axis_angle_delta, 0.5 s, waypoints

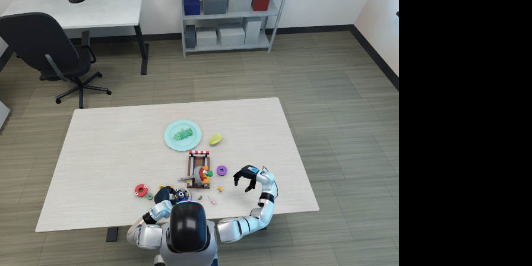R 228 -259 149, -63 53 -57, 65 76 -1, 44, tips -56 55 113, -54 107 120, -62 49 36. L 233 76 72, 17 -54 -82, 94 33 -2, 19, tips 1 69 122, 1 96 129, 42 42 54. Camera -154 -32 1215, 56 -3 -83, -7 -100 -1

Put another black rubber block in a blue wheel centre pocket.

right position: 0.0 0.0 0.0; rotation: -0.05 -0.63 -0.78 0.1; gripper: 4.9; index: 0.0 0.0 0.0
left position: -0.5 0.2 -0.6; rotation: 0.26 -0.95 0.15 9.1; gripper: 0.1; thumb: 0.0 0.0 0.0; index: 0.0 0.0 0.0
